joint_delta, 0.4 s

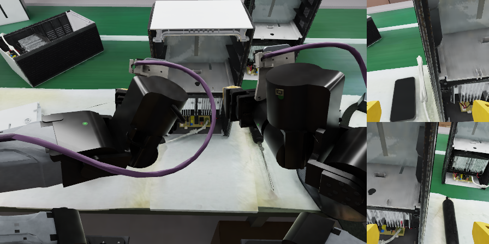R joints 46 37 35 -18 41 8, 246 -130 266, 96 6 -26, 9 -99 9, 70. L joints -59 57 38 -14 -57 -20, 257 75 232, 95 5 -30, 1 -99 -15, 70. Camera -90 -3 546, 66 2 -75, 2 -100 -1

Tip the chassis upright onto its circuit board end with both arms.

R505554486558532562499 L499494513522511478501
